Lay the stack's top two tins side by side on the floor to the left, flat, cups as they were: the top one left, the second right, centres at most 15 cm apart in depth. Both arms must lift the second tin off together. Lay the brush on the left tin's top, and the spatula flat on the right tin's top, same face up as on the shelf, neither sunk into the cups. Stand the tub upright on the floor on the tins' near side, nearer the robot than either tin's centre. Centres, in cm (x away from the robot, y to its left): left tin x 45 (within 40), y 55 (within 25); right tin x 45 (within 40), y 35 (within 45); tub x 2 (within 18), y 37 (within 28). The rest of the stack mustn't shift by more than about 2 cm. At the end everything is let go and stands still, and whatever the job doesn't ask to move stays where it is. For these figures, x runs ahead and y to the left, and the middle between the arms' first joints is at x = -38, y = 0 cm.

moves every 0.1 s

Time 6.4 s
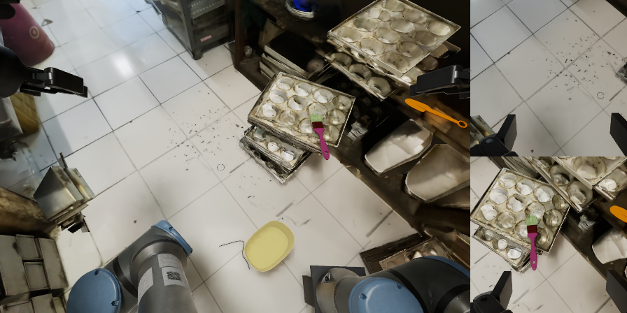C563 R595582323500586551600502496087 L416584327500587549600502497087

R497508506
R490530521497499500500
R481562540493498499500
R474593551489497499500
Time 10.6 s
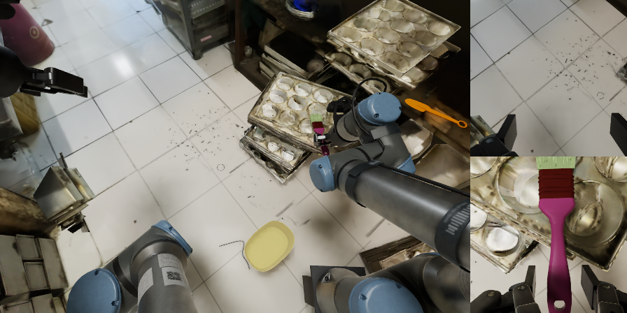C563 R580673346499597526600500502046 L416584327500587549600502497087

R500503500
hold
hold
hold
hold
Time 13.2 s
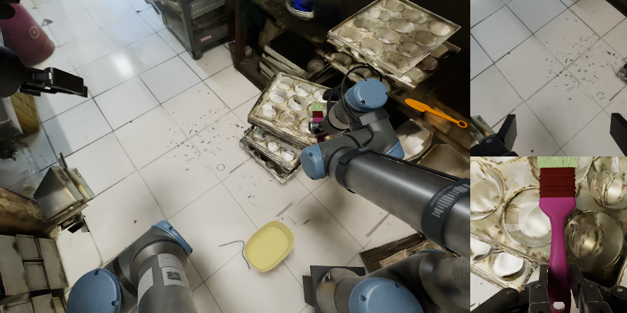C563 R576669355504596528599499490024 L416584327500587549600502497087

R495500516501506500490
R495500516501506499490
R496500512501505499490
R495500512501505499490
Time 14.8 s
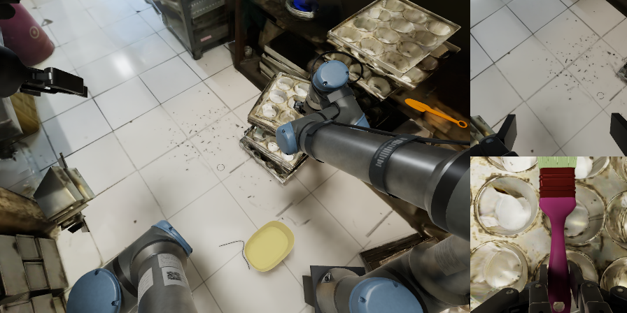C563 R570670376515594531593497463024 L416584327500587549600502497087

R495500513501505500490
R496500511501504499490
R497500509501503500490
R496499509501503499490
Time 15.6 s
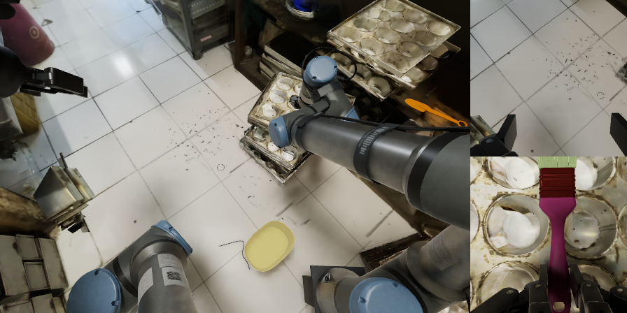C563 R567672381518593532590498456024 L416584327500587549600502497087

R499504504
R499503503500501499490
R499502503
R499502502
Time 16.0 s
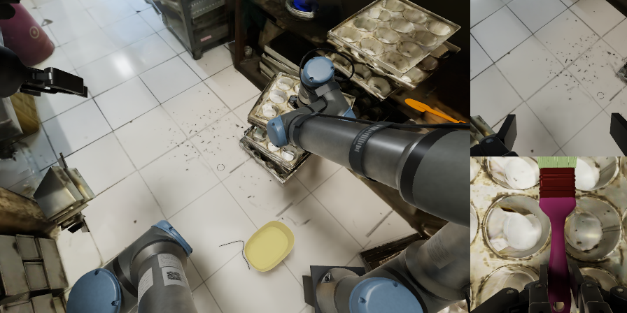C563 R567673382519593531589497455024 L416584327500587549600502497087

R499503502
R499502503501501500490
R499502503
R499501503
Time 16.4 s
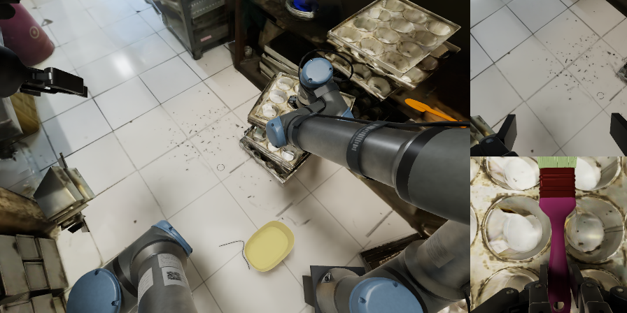C563 R567674383520593532589497454024 L416584327500587549600502497087

R499502502
R499501502
R499502502
R499502502500501500490
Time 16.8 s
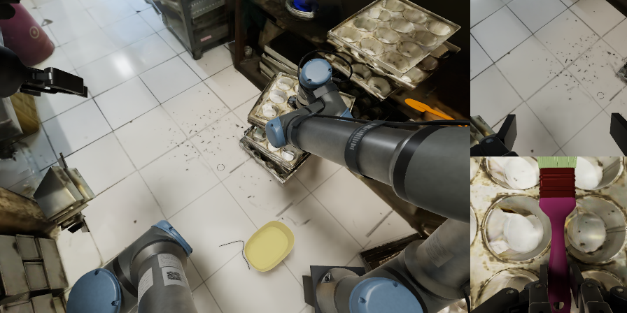C563 R567675383520593532589497454024 L416584327500587549600502497087

R499502502
R499501502
R499501502
R499501502
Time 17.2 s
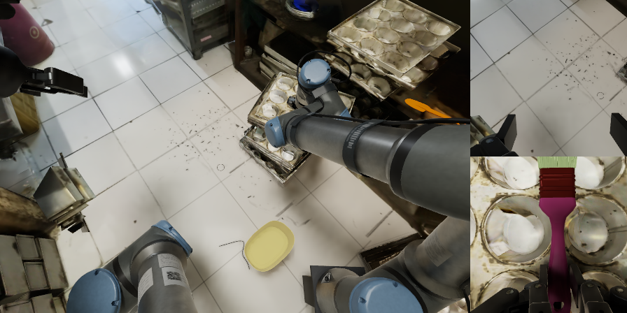C563 R567676384520593531588497453024 L416584327500587549600502497087

R499500502
hold
hold
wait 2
R500500500500501500520
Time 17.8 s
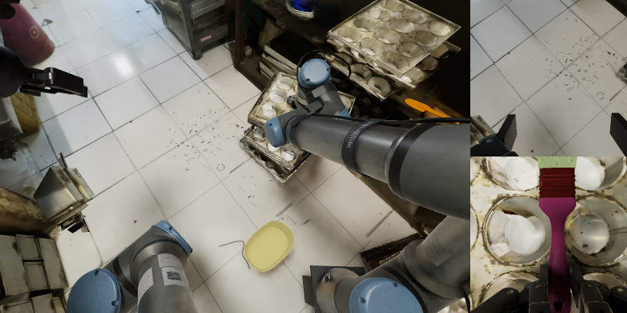C563 R567676384520593532588497453024 L416584327500587549600502497087

R500500500500501500520
R500500500500500500520
R500500500500500500513
hold
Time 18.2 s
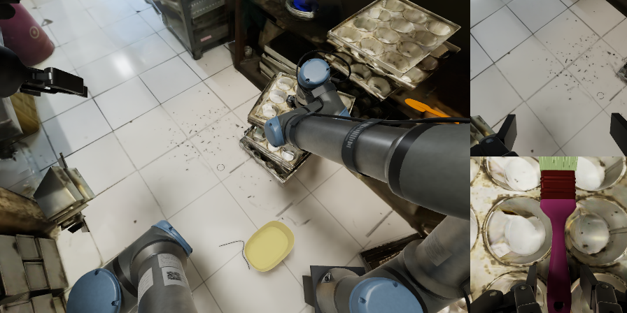C563 R567676384520593532588497453043 L416584327500587549600502497087

hold
hold
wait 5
R498495498
R497489496
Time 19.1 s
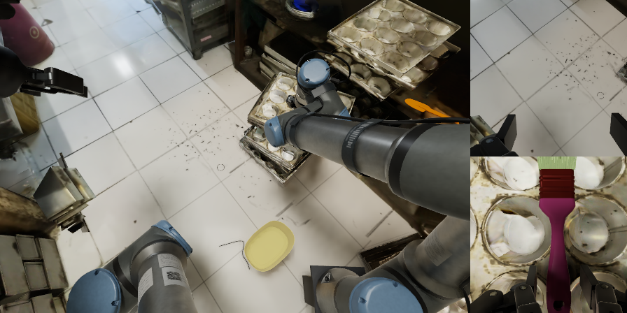C563 R566675384520593531588497452043 L416584327500587549600502497087

R496485495
R497484496
R497484496
R498487497
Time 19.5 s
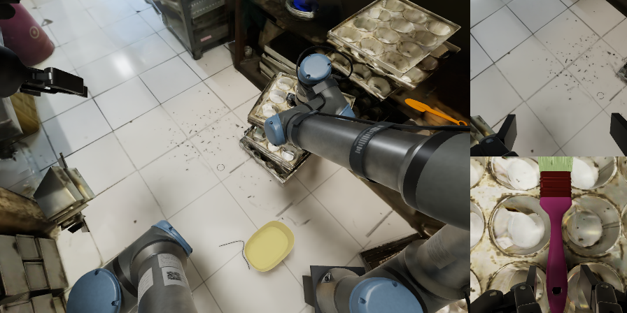C563 R565670382520593531588497453043 L416584327500587549600502497087

R499492499
R500497500
R500498501
R500498501
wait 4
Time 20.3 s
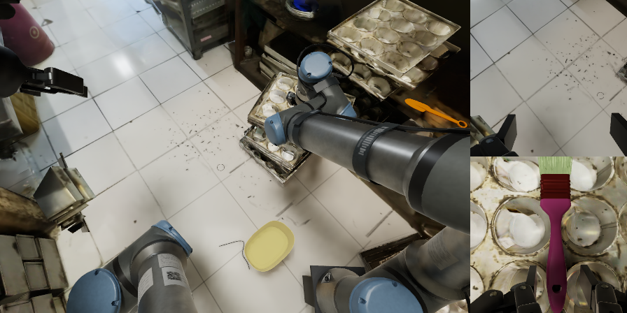C563 R565669382520593531588497452043 L416584327500587549600502497087

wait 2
R504496493501500500500
R517487477503500499500
R533477455506500499500
R545473439508501498500
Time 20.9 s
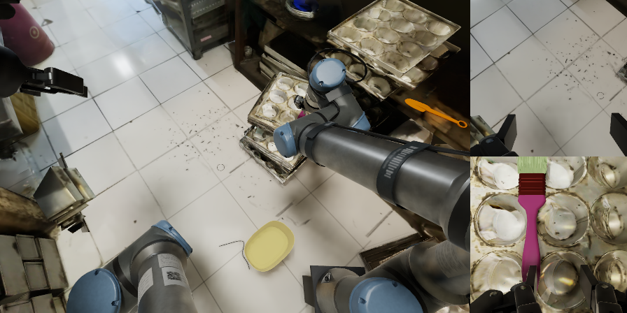C563 R573663372521591536588499452043 L416584327500587549600502497087

R549477433509501498500
R544485439508501498500
R531493457505501498500
R514498480
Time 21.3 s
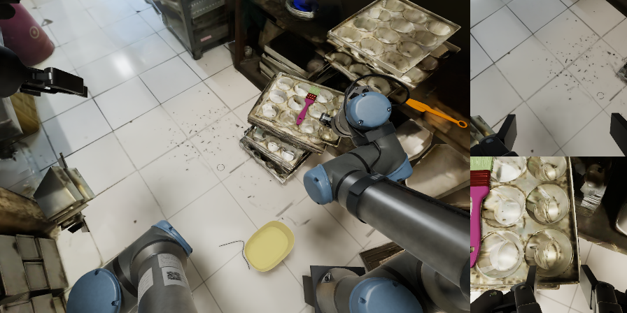C563 R586658352524587544587501451043 L416584327500587549600502497087

R504501495
R500502499
R500502499
R500502499
R500502499
R500502499
hold
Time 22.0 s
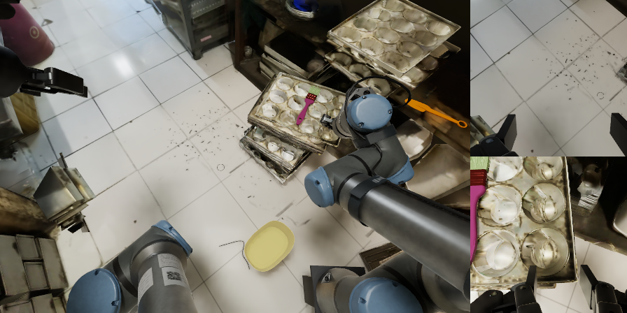C563 R587658352524587544587501451043 L416584327500587549600502497087

L500500501
L501498504500503501500
L501497508499507503500
L502494513498512504500
L503494518498516505500
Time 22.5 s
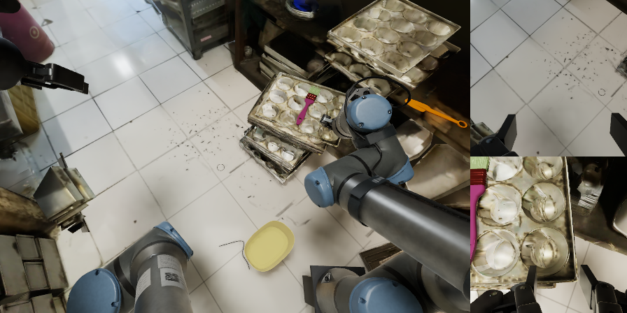C563 R587658352524587544587500451043 L417582330502588548599505487087

L505493523498519506500
L507493527497522508500
L509493533497525509500
L512494538497529509500
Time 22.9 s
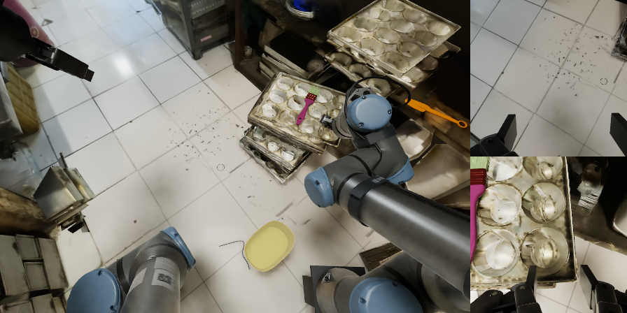C563 R587658352524587544587500451043 L419580340506590544590514459087

L515497543497532510500
L520499547497534511500
L525504551498536511500
L531507555498538511500
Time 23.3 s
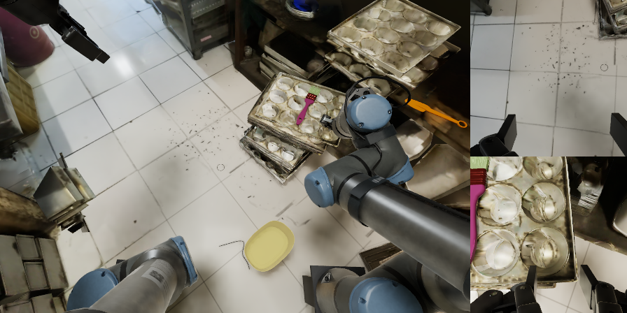C563 R587658352524587543587500451043 L427580358512592537562522425087

L538512558498541511500
L546517560498542512500
L553523560499543511500
L561528559499544511500
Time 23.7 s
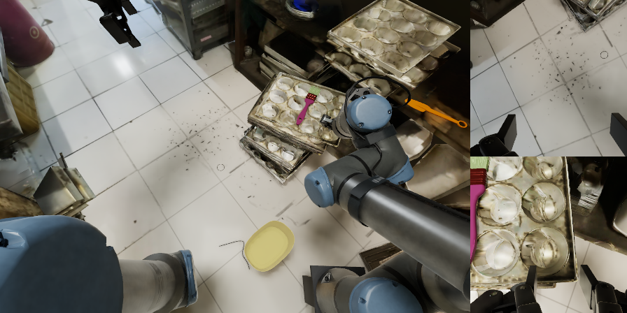C563 R587658352524587543587500451043 L444587379516595527511526404087

L568533557500545511500
L576539554500546511500
L583544549500546510500
L589549542500546509500
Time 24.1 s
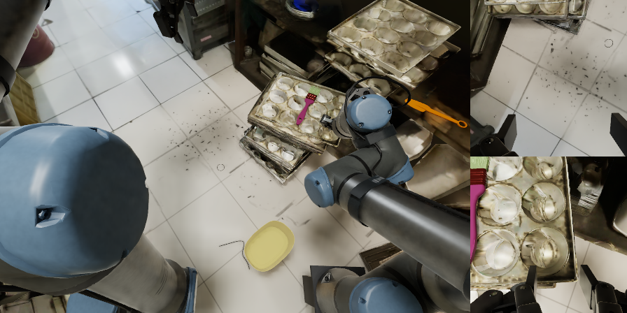C563 R587658352524587543587500451043 L472601398516597518453523415087

L593553534500545509500
L595557527500544508500
L597559520500543508500
L596562511500542507500
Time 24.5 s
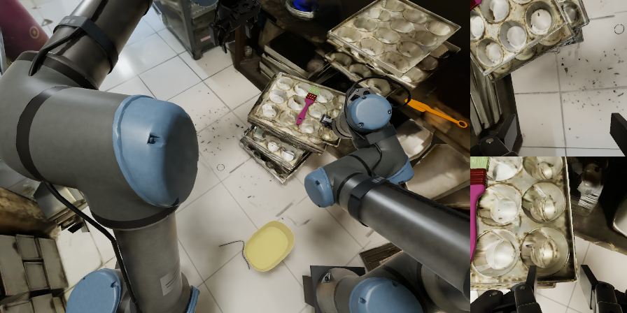C563 R587658352524587543587500451043 L507622408514599509413516453087

L595563503500541507500
L591562496500539506500
L587561490500536506500
L580558485500533505500
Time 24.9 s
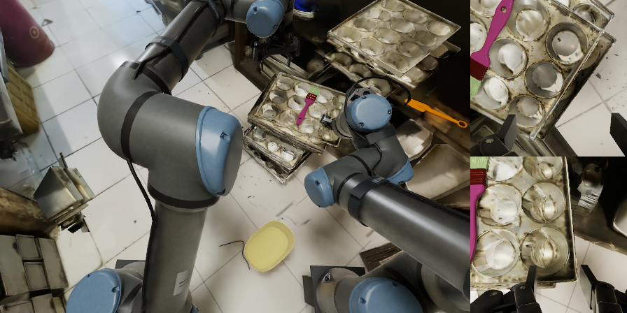C563 R587658352524587543587500451043 L540644406509600504400509500087

L573555482500531504500
L564550480500528503500
L556545479500524503500
L546539480500520503500
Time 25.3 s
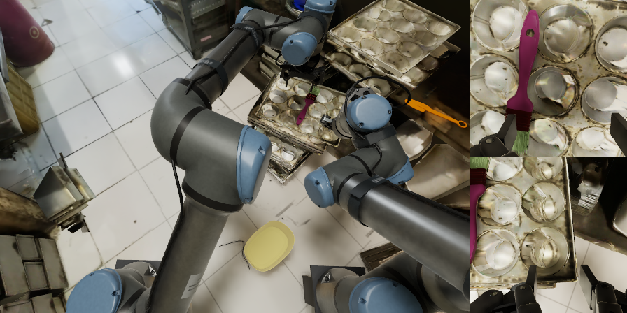C563 R587658352524587543587500451043 L563662399506600501406505533087

L537531483500516503500
L526523487500512502500
L516514492500507501500
L507507497500503500500
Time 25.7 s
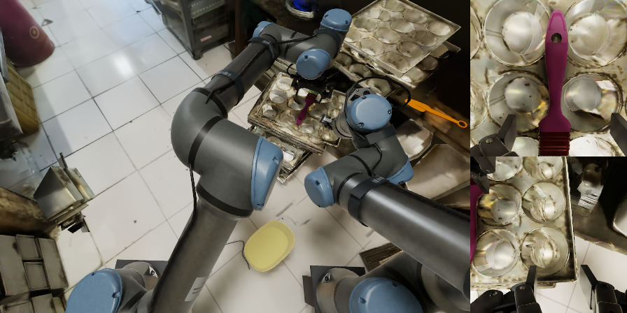C563 R587658352524587543587500451043 L571670394504600500411503546087

L502502500
hold
hold
hold
hold
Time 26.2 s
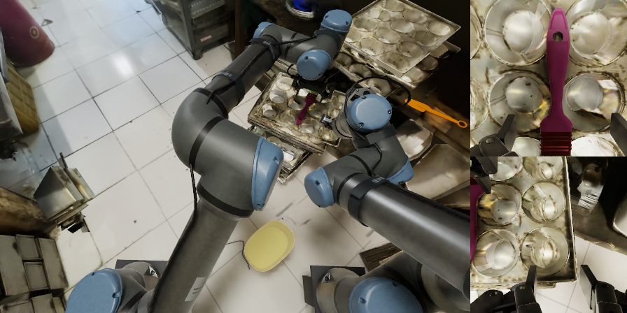C563 R587658352524587543587500451043 L572670394504600501411503546087

L500505499499500500460
L501510499500500500460
L501513499500500500460
L500513500500500500472
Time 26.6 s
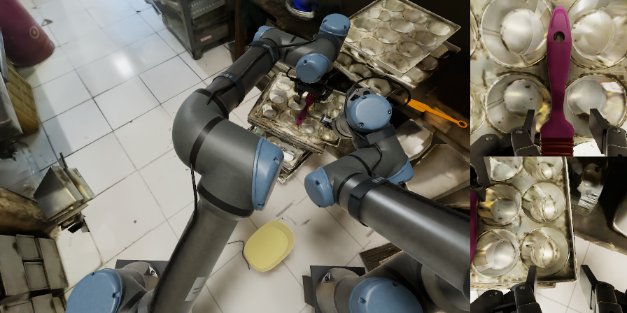C563 R587658352524587543587500451043 L572673394504600501411503546050

L501510499500500500488
L501510499500500500494
L500509499
L500507500
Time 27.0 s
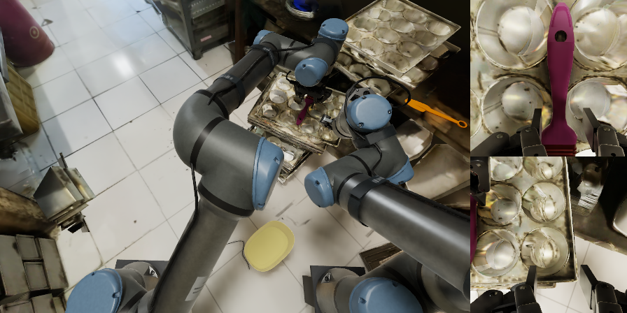C563 R587658352524587543587500451043 L572676394504600501411503546042

L500508499
L501507500
L501507500
L500506499
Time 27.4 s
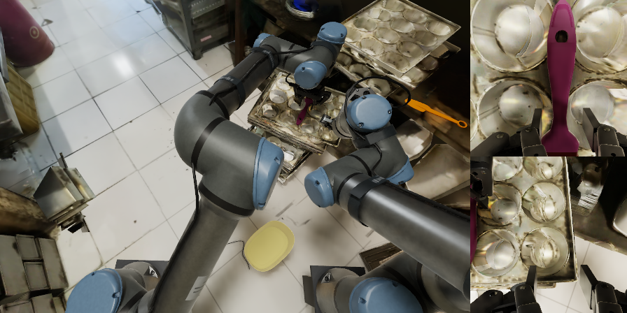C563 R587658352524587543587500451043 L572678394504600501411503546041

L500505500
L500505499
L501503500
L501503500
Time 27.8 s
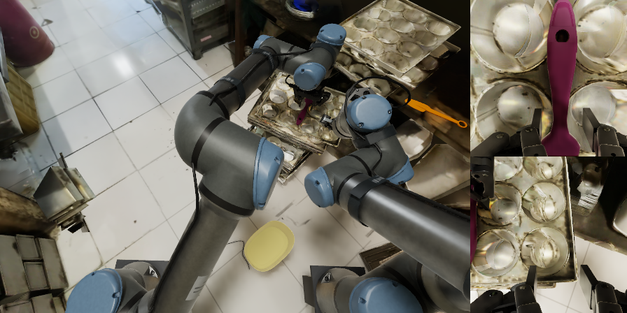C563 R587658352524587543587500451043 L572679394504600501411503546041

L500504499
L500504499
L500504500
L501503500
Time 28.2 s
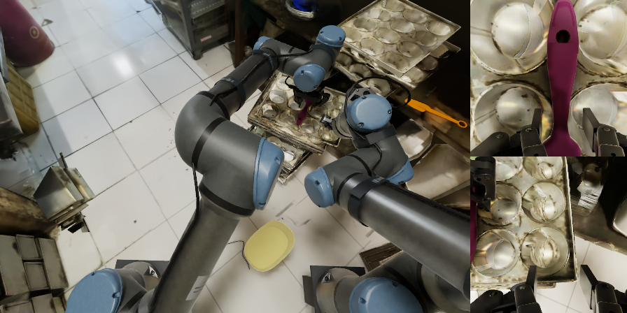C563 R587658352524587543587500451043 L572681394504600501411503546041

L501504500
L501503500
L500503500
L500503500
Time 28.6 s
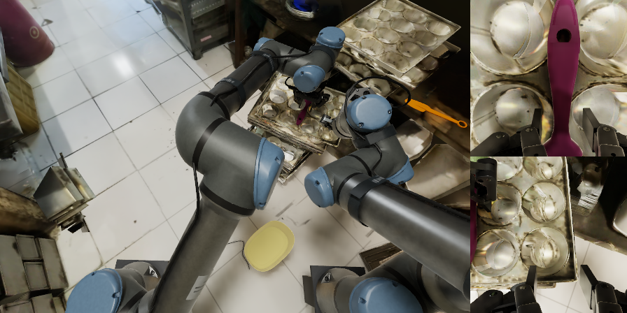C563 R587658352524587543587500451043 L572681394504600501411503546041

L500504499
L500504499
L500503499
hold
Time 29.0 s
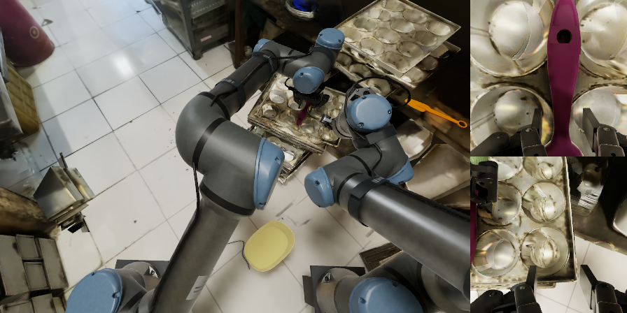C563 R587658352524587543587500451043 L572682394504600501411503546041

hold
hold
L500501500500500500460
L500501500500501500460
L500501500500501500460
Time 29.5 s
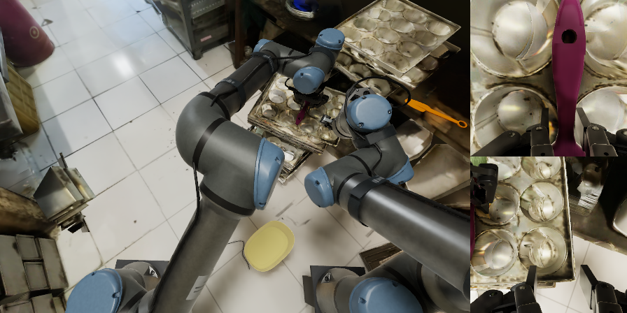C563 R587658352524587543587500451043 L572682394504600501412503547027

L500501500500500500473
L500501500500500500473
L500501500500500500473
hold
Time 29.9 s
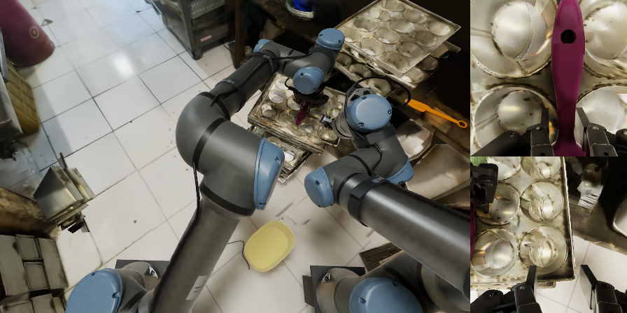C563 R587658352524587543587500451043 L573682394504600501412503547027

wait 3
L500494499
L499488499
L499483499
L500479501
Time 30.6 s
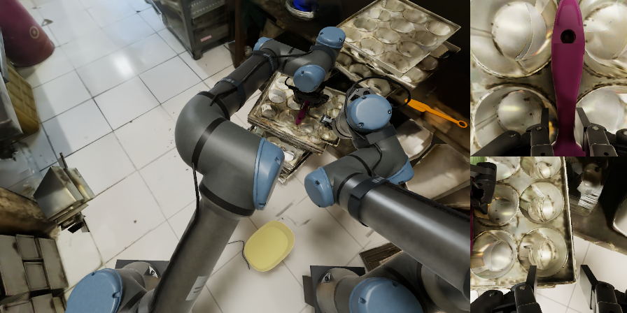C563 R587658352524587543587500451043 L572680393504600500412503547027

L499478500
L497478499
L496477498
L497484499
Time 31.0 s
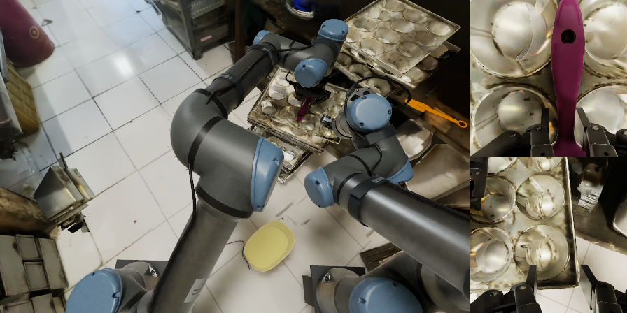C563 R587658352524587543587500451043 L571675392504600500412503547027

L499490501
L500494502
L500494502
L500496501
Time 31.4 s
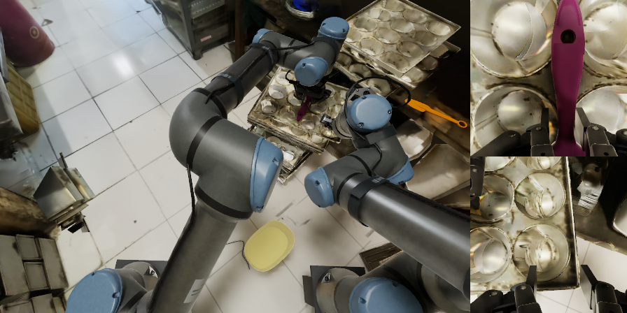C563 R587658352524587543587500451043 L571674392504600500412503547027

L500496502
L500496501
L500496501
L500498500
hold
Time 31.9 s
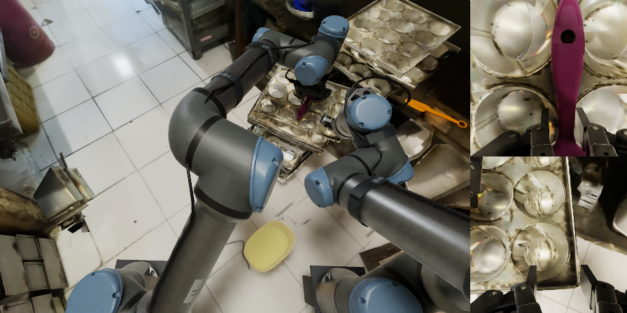C563 R587658352524587543587500451043 L571673392504600501412503547027

hold
L495500502
L481500508500498500490
L460499516500497501490
L438499522500496501490
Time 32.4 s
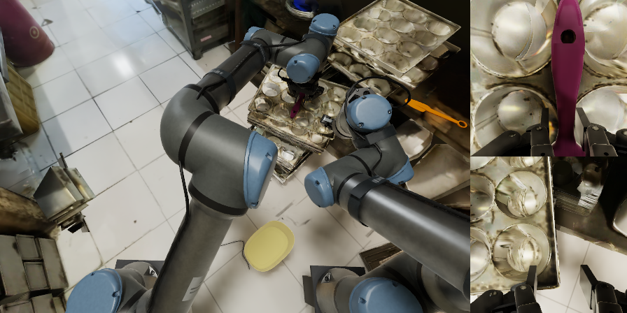C563 R587658352524587543587500451043 L562673396504600501411503545027

L419500524500495501490
L403501522500494500490
L391502517500493500490
L383503508500493500490
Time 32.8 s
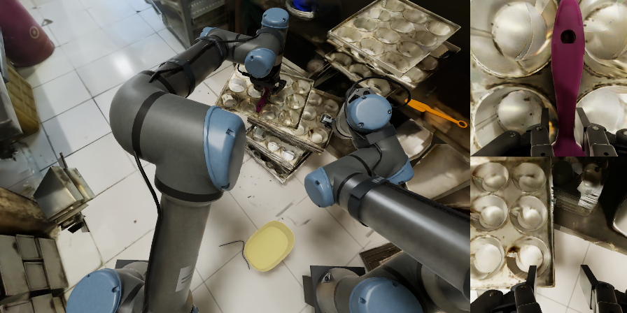C563 R587658352524587543587500451043 L526673403503600501407502538027

L379505497500493501490
L378506485499492501490
L382507474499492501490
L390508464500492500490
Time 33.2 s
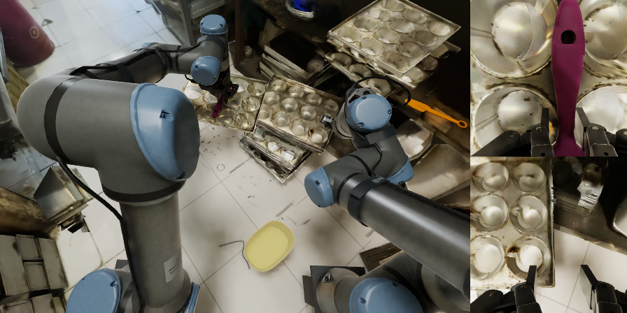C563 R587658352524587543587500451043 L482675398502600500404502528027

L402510457500493500490
L415510454500494500490
L431510455500495500490
L446508460500495500490
